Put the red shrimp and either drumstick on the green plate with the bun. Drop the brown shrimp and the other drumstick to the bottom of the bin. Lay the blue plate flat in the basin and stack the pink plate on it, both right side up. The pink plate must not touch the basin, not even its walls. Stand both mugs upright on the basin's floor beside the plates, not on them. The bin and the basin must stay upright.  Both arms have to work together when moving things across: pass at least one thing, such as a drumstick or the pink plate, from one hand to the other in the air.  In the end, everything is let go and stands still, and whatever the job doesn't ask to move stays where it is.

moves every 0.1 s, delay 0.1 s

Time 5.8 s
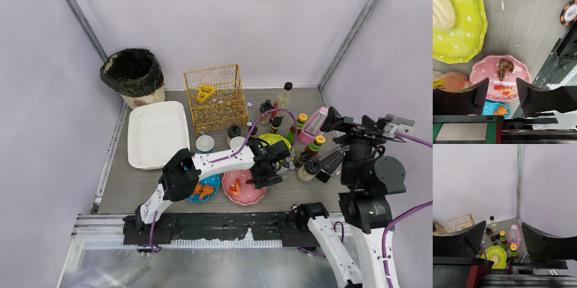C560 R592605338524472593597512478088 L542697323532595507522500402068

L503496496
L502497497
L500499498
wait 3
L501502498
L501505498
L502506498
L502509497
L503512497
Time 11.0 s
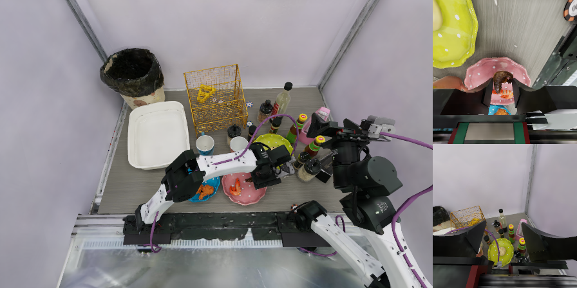C560 R581611338513481597599513489088 L542701322530595506519500402046

R499527492488507498500 L479451521503492491490
R498530493487507498500 L476458520503492491490
R496533494486508498500 L474467518502492493490
R486538494484504499500 L469473520501491493490
R482539493483503499500 L468471525502489491490
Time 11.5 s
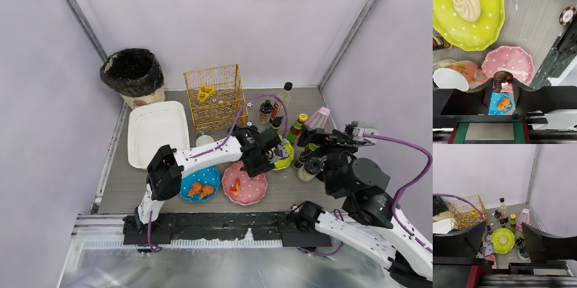C560 R575620335511495599599511490088 L535686329536592511528501404046

R486537492484504499481 L467469528503488489490
R488531490485504501481 L470468529505488488490
R488530489486503502486 L472470528505489487490
R488530489486503502500 L473472528505489488490
R488531490486503502500 L472474528505489488490
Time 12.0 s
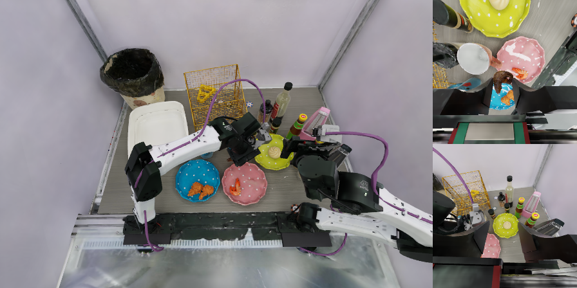C560 R563635334507517598600506492069 L522679339541589519540501408046

R487530490487503502500 L472475529506489488490
R485528489486501503500 L472475528507489488490
R482527489486500504500 L472474528507489488490
R480526489486499504500 L472473529507489488490
R479526489486499504500 L472474529508490488490
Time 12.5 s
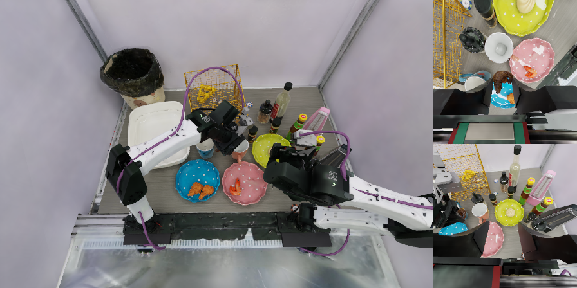C560 R556648331508533594600502491069 L511673348544585527551501414046

R477525489485498504500 L471475529508490488490
R476526490485498504500 L471475528508490489490
R475526490485498503500 L472474528509491489490
R473525490485498504500 L472474529509491489490
R471526491486498504500 L471475528510491490490
